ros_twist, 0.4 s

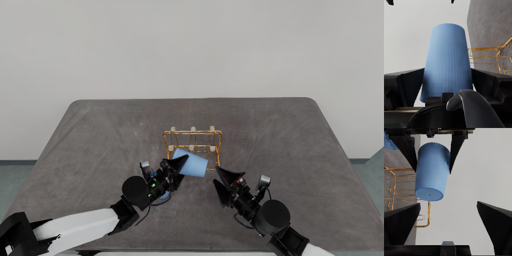R 235 -84 240, 77 64 2, 0 -4 100, 87. L 295 15 210, 71 -71 -2, 3 5 -100, 75. Camera -49 -24 788, 65 2 -76, 1 -100 -2

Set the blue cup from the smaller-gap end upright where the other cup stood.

right_twist: {linear: {x: -0.010, y: -0.067, z: 0.066}, angular: {x: 0.01, y: 0.00, z: -0.12}}
right_gripper: {position: 0.089}
left_twist: {linear: {x: -0.022, y: -0.023, z: -0.019}, angular: {x: 0.38, y: -0.26, z: -0.15}}
left_gripper: {position: 0.033}
